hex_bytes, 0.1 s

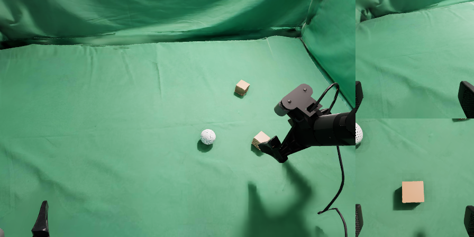R 238 506 311, -30 84 44, 78 -4 62, 100. L -297 463 126, -14 28 95, 98 20 9, 100. Camera 594, 0 82 58, 100 0 0

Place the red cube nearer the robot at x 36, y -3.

80880A83F8197EB7F7000800800800800800800000
